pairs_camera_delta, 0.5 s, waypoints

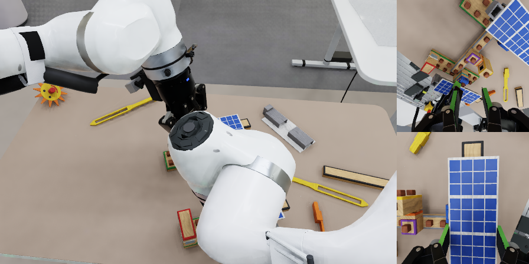R 77 190 676, 26 56 79, 24 75 -61, 72. L -7 3 663, 29 74 61, 53 -65 54, 40. Camera 738, 0 -64 -77

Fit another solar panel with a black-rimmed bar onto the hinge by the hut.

R: position x=+0 y=+1 z=+1 grip=+16 | L: position x=+0 y=+0 z=+0 rotation rx=+0.0 ry=+0.0 rz=-0.1 grip=+1
